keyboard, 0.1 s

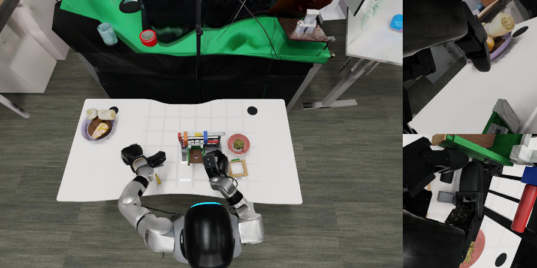R 10 945 321, -72 49 50, 59 4 81, 0, tips -7 85 123, 3 94 122, -44 50 62. L -336 987 323, -30 95 -9, 24 -2 -97, 95, tips -20 -29 124, -24 -141 124, -52 -47 58. Camera 1077, -2 91 42, 100 2 0

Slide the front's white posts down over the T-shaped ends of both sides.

L> d2 f2 s1 z5
